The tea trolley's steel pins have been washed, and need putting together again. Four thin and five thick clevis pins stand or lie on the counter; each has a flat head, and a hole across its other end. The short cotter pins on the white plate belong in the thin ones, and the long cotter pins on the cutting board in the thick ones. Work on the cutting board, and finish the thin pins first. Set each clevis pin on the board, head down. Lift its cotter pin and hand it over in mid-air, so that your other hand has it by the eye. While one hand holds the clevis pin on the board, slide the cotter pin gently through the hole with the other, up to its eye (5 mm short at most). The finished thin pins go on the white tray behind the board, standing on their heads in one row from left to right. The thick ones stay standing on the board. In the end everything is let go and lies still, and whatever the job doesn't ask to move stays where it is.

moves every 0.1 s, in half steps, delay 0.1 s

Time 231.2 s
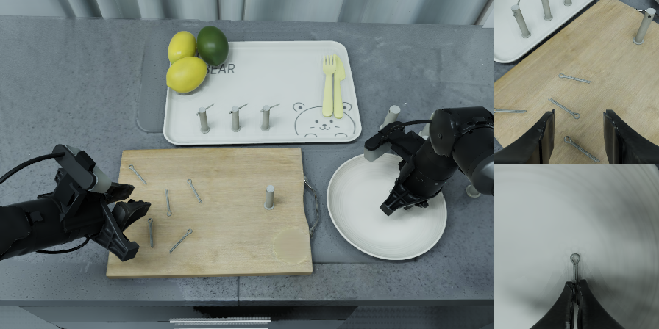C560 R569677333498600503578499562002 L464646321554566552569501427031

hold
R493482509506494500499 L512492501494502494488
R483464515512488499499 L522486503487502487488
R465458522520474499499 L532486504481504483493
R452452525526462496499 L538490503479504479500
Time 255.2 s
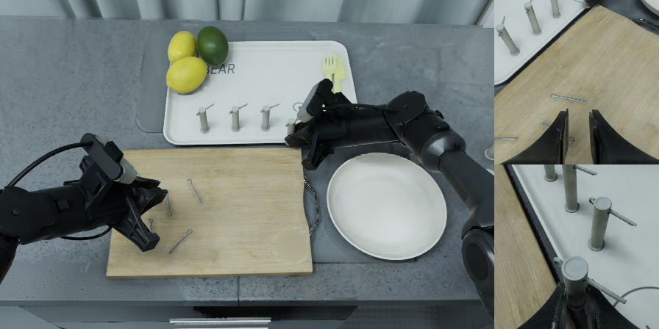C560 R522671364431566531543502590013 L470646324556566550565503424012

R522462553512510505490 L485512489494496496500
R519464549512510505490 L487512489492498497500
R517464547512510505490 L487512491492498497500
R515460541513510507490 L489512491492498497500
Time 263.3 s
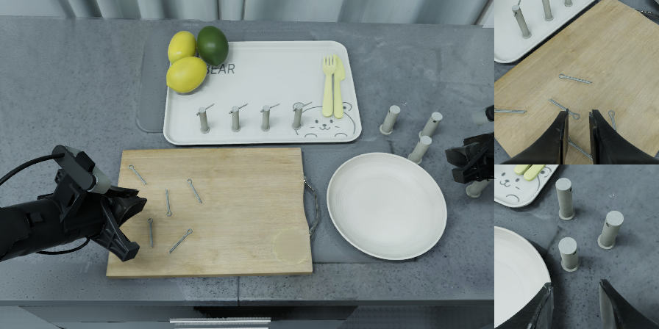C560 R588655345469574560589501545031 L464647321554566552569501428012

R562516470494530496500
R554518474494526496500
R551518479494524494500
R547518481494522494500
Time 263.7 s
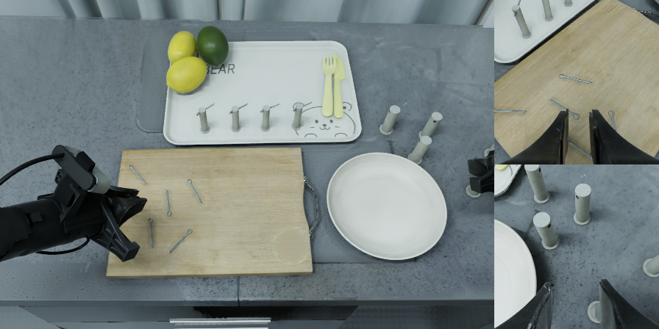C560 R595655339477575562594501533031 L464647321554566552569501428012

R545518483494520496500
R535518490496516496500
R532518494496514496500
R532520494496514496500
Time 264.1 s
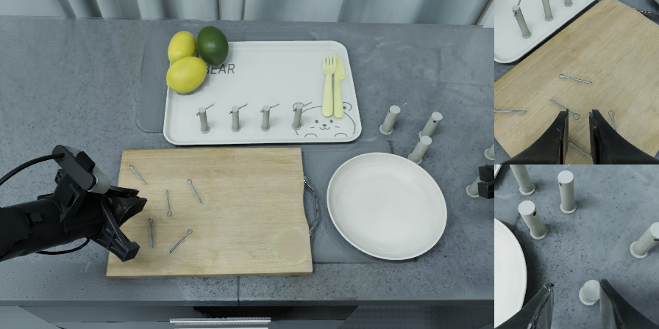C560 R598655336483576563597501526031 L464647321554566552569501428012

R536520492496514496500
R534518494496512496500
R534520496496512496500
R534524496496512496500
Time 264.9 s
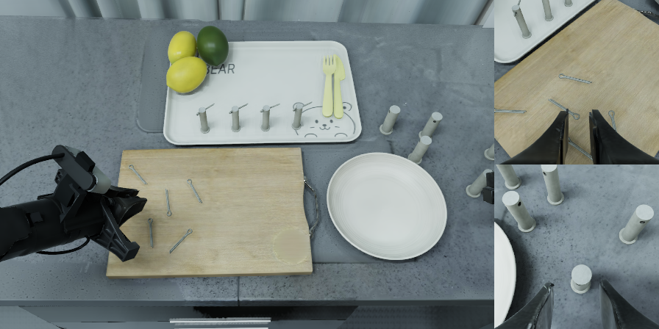C560 R601656334487576564598501519031 L464647321554566552569501428012

R522516503496506496500
R522516503498506496500
R518514503498504496500
R514514503
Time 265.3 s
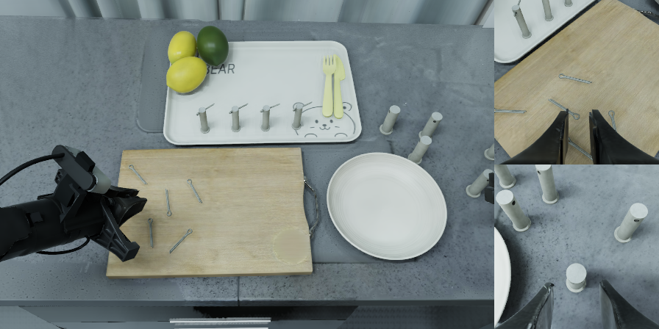C560 R603657334489576564598499518031 L464647321554566552569501428012

R506512502
R502506500
hold
hold
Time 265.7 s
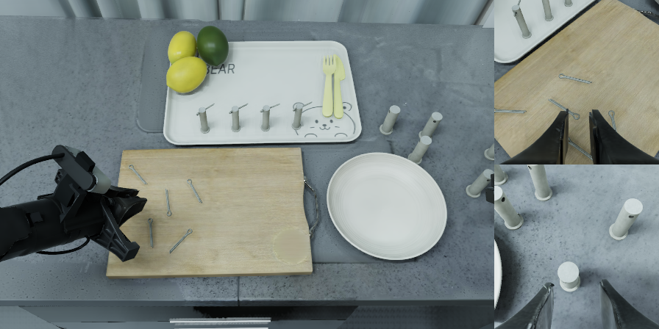C560 R604658334490577563599499517031 L464647321554566552569501428012

hold
R495518510500506502500
R491532519500512502500
R491532519500512502500
R491528519500510502500
R491522517502508500500
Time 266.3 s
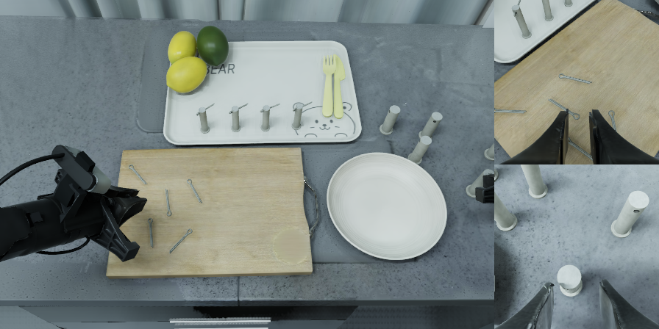C560 R603663336493577563599499512031 L464647321554566552569501428012

R491520515
R493518514
R495514512502504500500
R495512512
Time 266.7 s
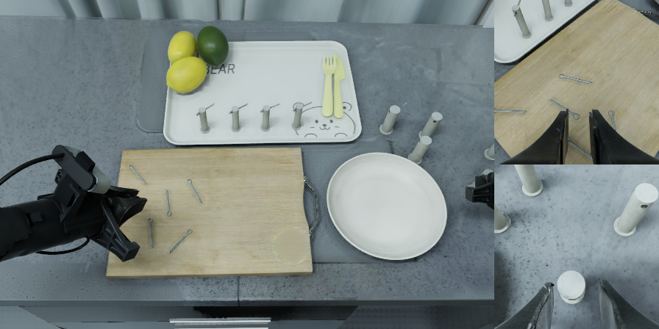C560 R602667338495578563600499509031 L464647321554566552569501428012

R495508508
R495508508
R495508510
R495506508
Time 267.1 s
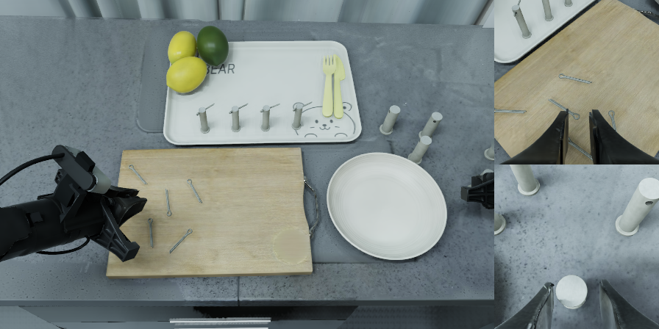C560 R602669339496578563600499507031 L464647321554566552569501428012

R494502506
R494496504
R496496502
R496496502
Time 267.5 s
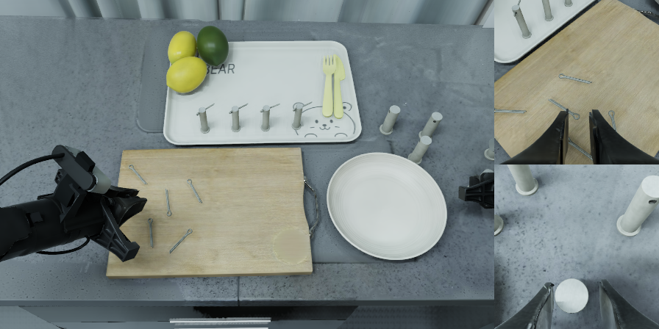C560 R602670339496577563600500507031 L464647321554566552569501428012

R496496502
R496496502
R496496502
R498496502
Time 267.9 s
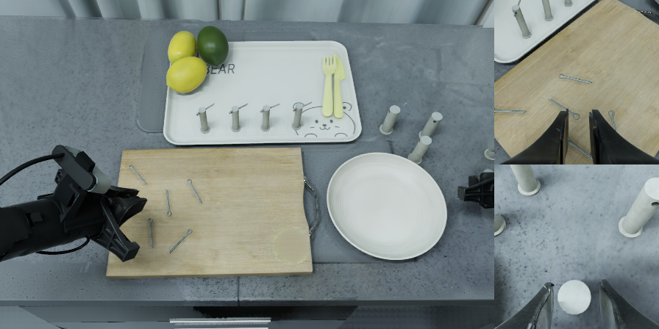C560 R602670339496577563600499508031 L464647321554566552569501428012

hold
hold
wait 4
R500498500500500500468
R500498500500500500468
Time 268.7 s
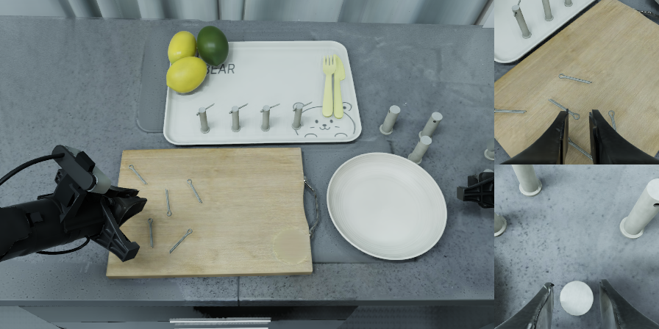C560 R601670340496577563600499508025 L464647321554566552569501428012

R500498500500500500482
R500498500500500500482
R502498500500500500482
R497462510502496500490
R489426519502494502490
R466394534502484504490
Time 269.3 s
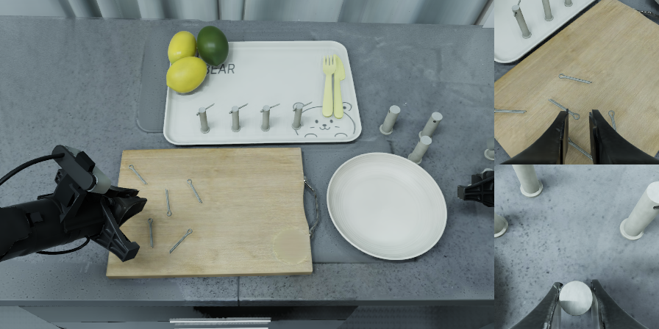C560 R601667341494577563600499510019 L464647321554566552569501428012

R445380544504476504490
R429404541502470502490
R422432535500468500490
R422456533498470500490
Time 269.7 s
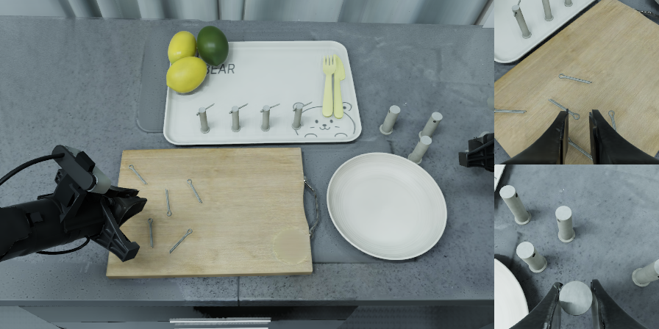C560 R593652347486576563597500523019 L464647321554566552569501428012

R445474524498478500490
R441480522500480502490
R433484524500476502490
R418482527502470500490
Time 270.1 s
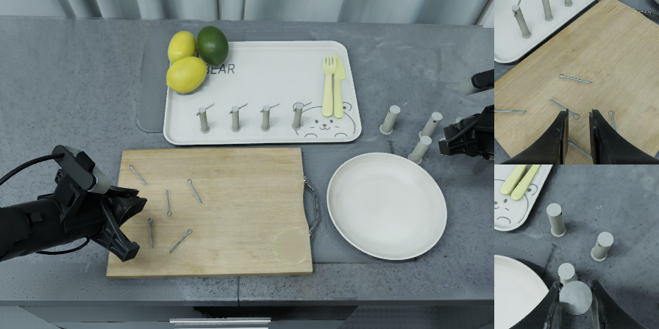C560 R583648351477578559593500537019 L464647321554566552569501428012

R439484520502478500490
R437488516504478500490
R431492517504474500490
R415494520504470500490
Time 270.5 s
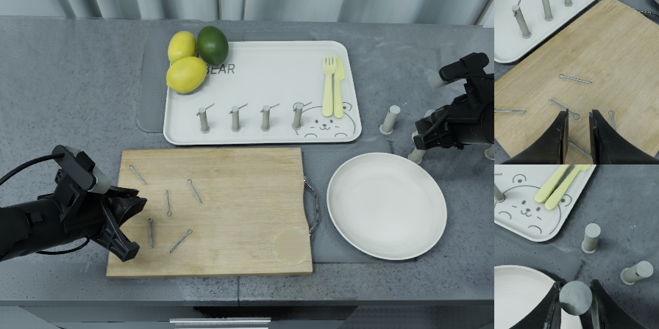C560 R572648354470578554587500549019 L464647321554566552569501428012

R433492514504476500490
R431492511504476502490
R424494509504474504490
R410496508504470504490
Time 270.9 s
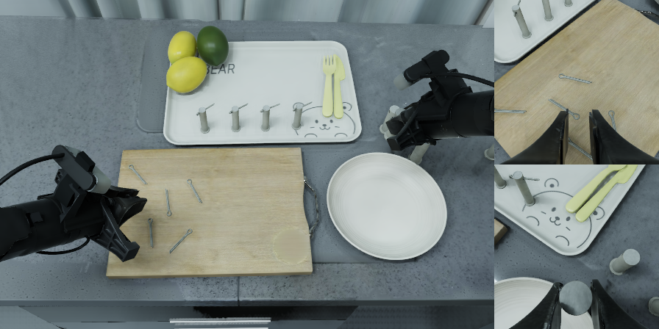C560 R561650356464579549579499561019 L464647321554566552569501428012

R426494505504476504490
R426496501504476504490
R420496499504474506490
R408500498504470506490
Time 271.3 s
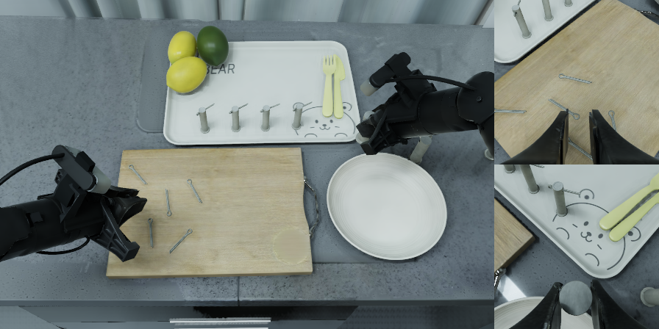C560 R549652356457580543570499571019 L464647321554566552569501428012

R426496497504478506490
R427498493504478506490
R423498491506476506490
R423496493506476506490
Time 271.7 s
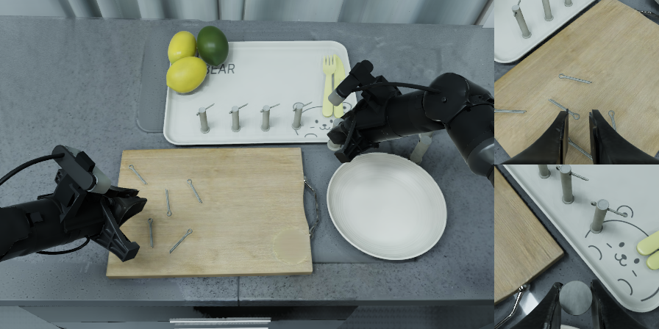C560 R538656355452580536560500580019 L464647321554566552569501428012

R425498493507478508490
R435496494507482508490
R448492495507486508490
R456490495507488508490
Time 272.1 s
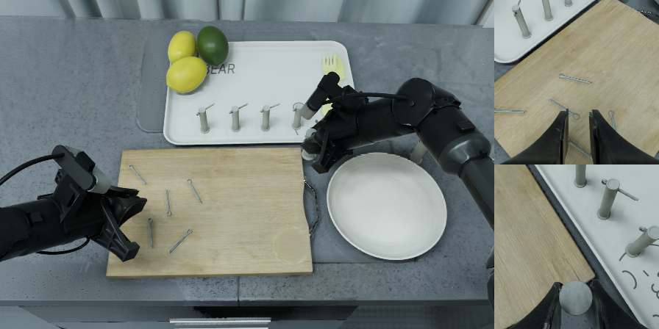C560 R527660353447580529549500587019 L464647321554566552569501428012

R460488497507490508490
R464486496507492508490
R474482498507494508490
R478482499507496508490
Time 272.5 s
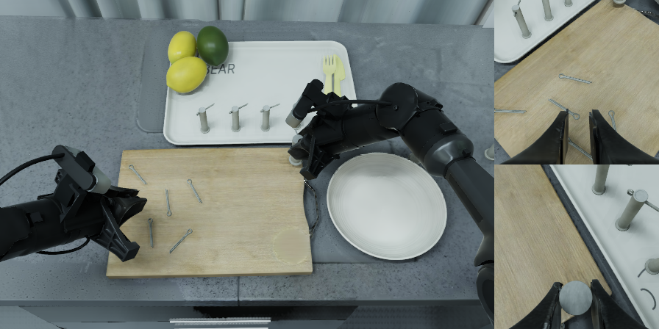C560 R522663352446580527544500590019 L464647321554566552569501428012

R480484499505496508490
R478490497504496506490
R482488495504498506490
R486490497505498508490
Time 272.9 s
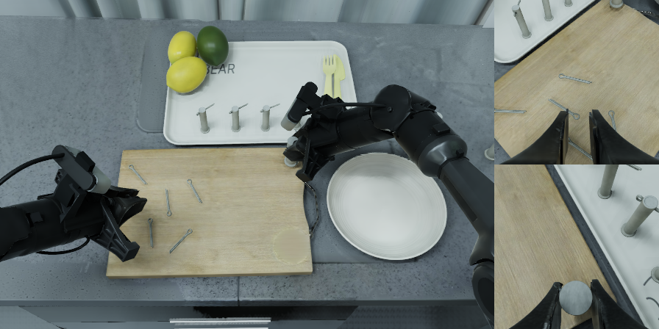C560 R520664352445579526542499591019 L464647321554566552569501428012

R490494497503500508490
R492492497502500506490
R494488498502500506490
R492484499502500506490
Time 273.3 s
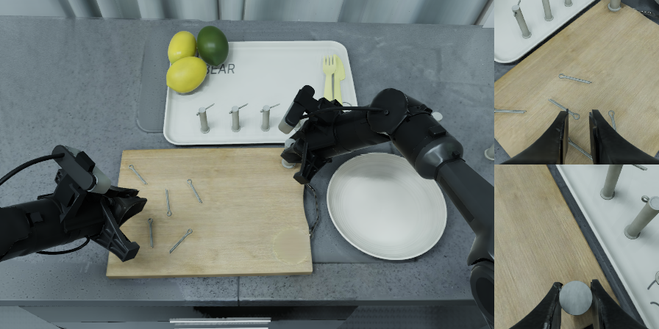C560 R520665352445579527542499591019 L464647321554566552569501428012

R492484497502500506490
R492484497502500506490
R492482497502500506490
R494484496
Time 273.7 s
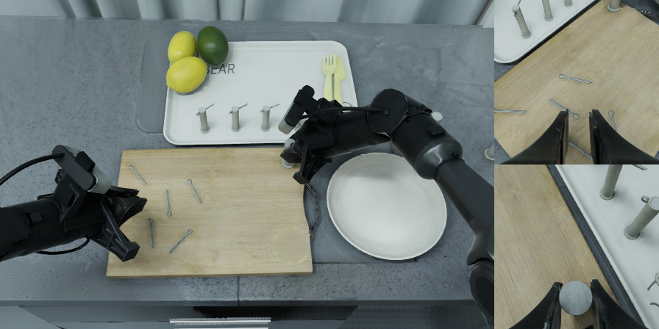C560 R520665352444579527542499591019 L464647321554566552569501428012

R496486496
R498488496
R500490498
R500494500
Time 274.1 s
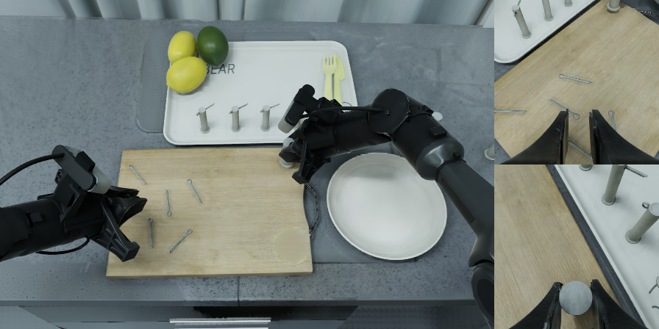C560 R519664352443577527542499591019 L464647321554566552569501428012

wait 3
R500504500
R500508500
R500512500
R500514500
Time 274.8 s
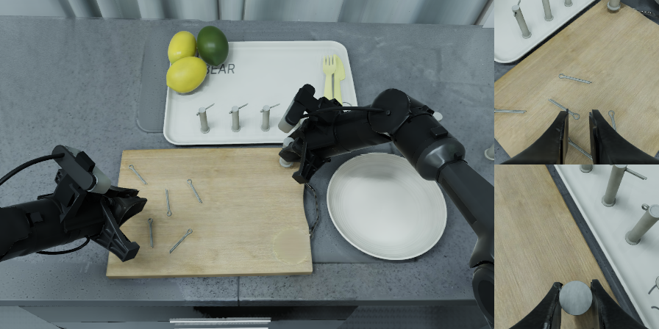C560 R519664352443577527542499591019 L464647321554566552569501428012

R500516500
R500516502
R500514502
R500512500
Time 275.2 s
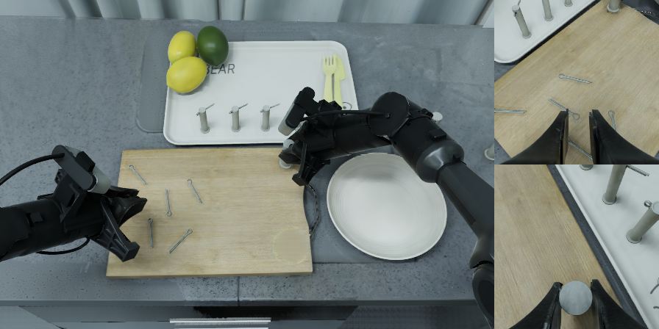C560 R519665352442577528542498591019 L464647321554566552569501428012

R500512500
R500512500
R500510500
R500510500
R500510500
R500508500
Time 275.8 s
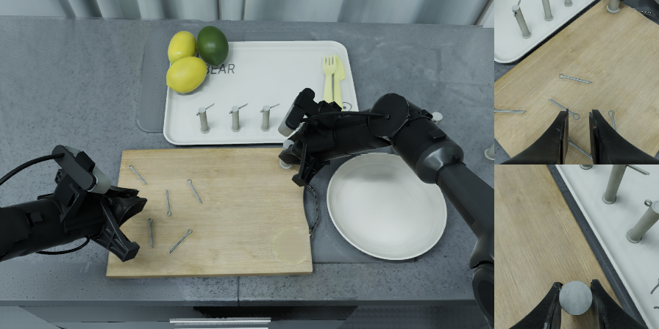C560 R519665352442577528542498591019 L464647321554566552569501428012

R500506500
hold
hold
R500502500498500500520
R500502500498500500520
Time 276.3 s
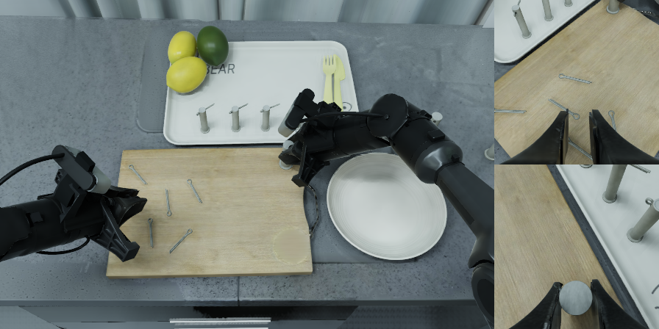C560 R519666352442577528542499591020 L464647321554566552569501428012

R500502500498500500516
hold
hold
hold
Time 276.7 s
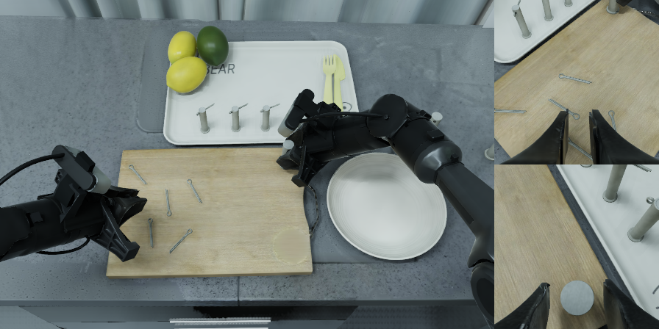C560 R519666352442577527542499591037 L464647321554566552569501428012

hold
R512484493 L508498501486494497500
R523470488 L516496505470488494500
R533458484 L521500509460482495500
R537448484 L523506509456478495500
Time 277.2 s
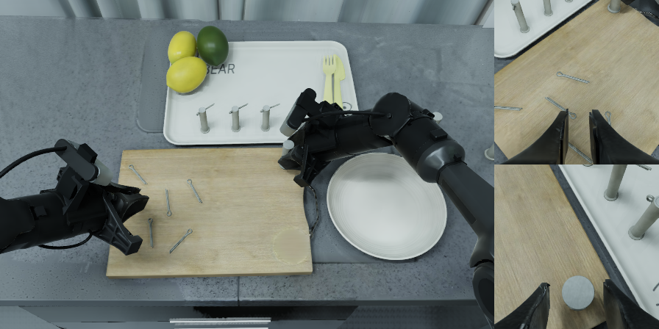C560 R520665351442577526541500591037 L465647322553569548572493431012

R544442475504504500500 L521514509456474499500
R550440469504508502500 L519516509458472501500
R557446456502514504500 L517516509462470503508
R563456446500516504500 L517516511464468504508
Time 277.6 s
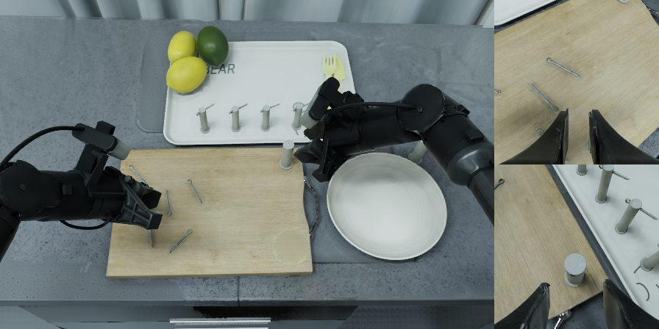C560 R526655348442575530544498590037 L468649323549579536580475446014

R545476455498512504500 L511510509476478506500
R543482453498514506500 L509510509478476507500
R546486445499518508500 L509510511479472509500
R535492458498514506500 L507506510485478509500
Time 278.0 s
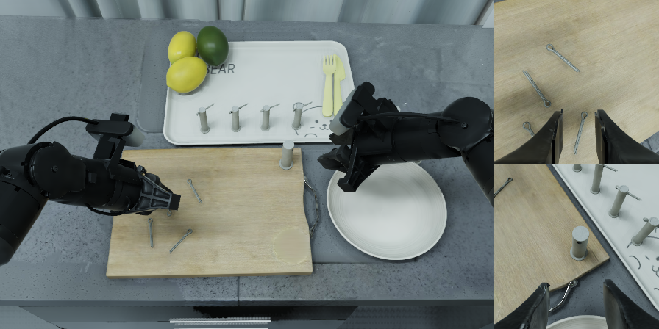C560 R534648340443574536550497586037 L471652325543586528588469463019

R534496462500516506500 L507508512485474511500
R535500460500518506500 L509510513485470513500
R537506457500520506500 L511514517483460515500
R536506462500520506500 L509516519483456515500
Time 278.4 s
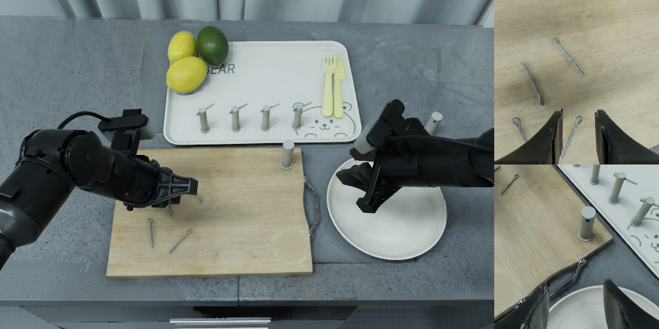C560 R540645332443572541556498583037 L474656327534591523593469482019

R530510468500518506500 L509516521485456517500
R528514472498516506500 L510514523489456519500
R525518478498514504500 L512514523493454520500
R521520481498514504500 L512512523497452520500
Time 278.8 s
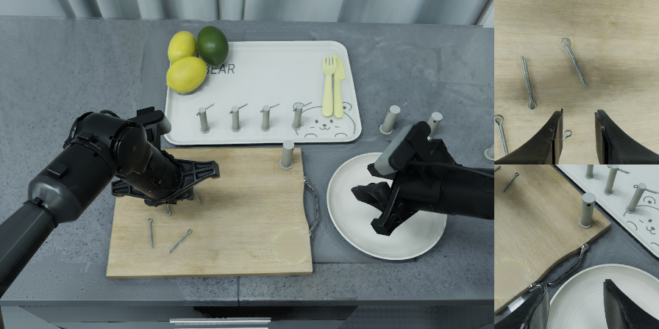C560 R544644325445569547563497578037 L478661330522596518597476509019

R517520487498512504500 L507510522501456520500
R515520491496510504500 L503506520505462518500
R514520497496508502500 L499500516509470515500
R512520499496508502500 L495494514511476515500
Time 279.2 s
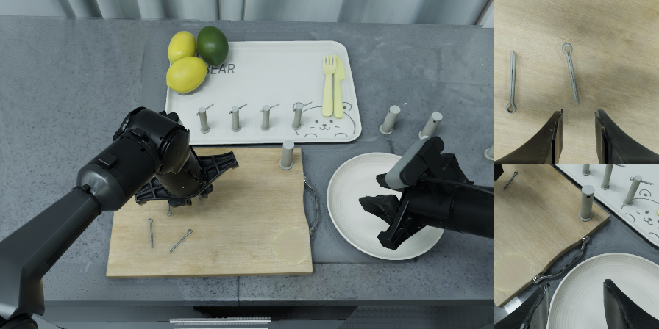C560 R546644321446568550566497575037 L482666332511598517593484533019

R510520499496508502500 L493492513511482513500
R510522501496508502500 L491490513511484513500
R508520503496506502500 L489486511511490511500
R510522503494506502500 L487486509511492511500
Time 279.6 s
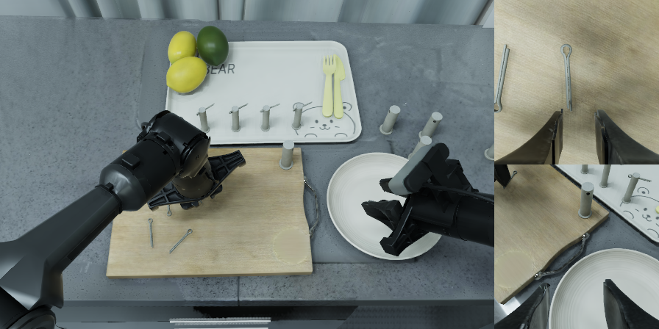C560 R547644319446567551567497574037 L484669333505598518589488544019

R510522501494506502500 L485486509511494511500
R508522501494506500500 L485484509511498511500
R506522504496504500500 L483480509511500509500
R507520508494504500500 L483474509513502507500
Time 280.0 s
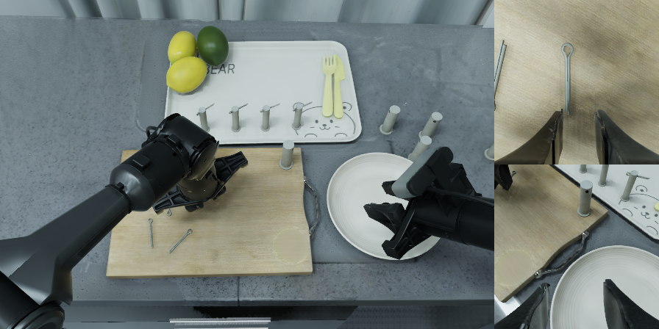C560 R548645319447567552568497573037 L485671333502598517587490548019

R507522508494504500500 L482472507513502507500
R505520510494504500500 L482472507513502507500
R505520510494504500500 L482472507513502507500
R505520508494504500500 L484474507511502507500
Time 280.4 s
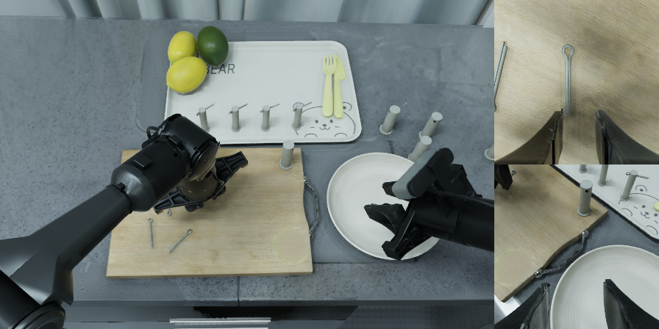C560 R548645319447567552569497573037 L484671333501598518587490548019

R504518506 L488482505506502506500
R502512504 L492490501
R500504502 L496494500
hold
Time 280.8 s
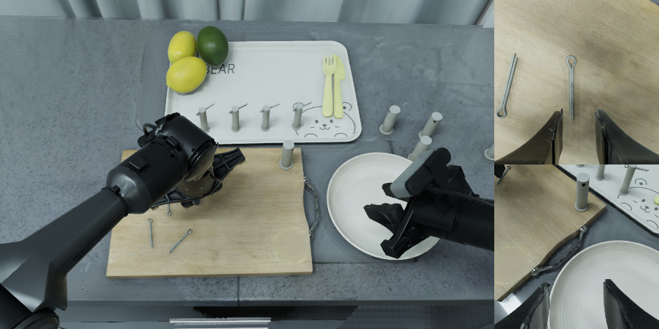C560 R548647319448568552569499572037 L483668334499597522588490547019

hold
hold
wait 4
L498506502498502502493
L494512506494502502493
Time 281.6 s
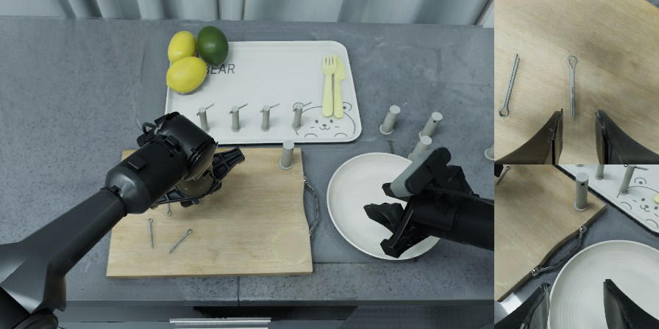C560 R548647319448568552570499572037 L483668334499597522588490547018

L493516509492502505500
L491522509490502507500
L492520507490500505500
L490520505490500505500
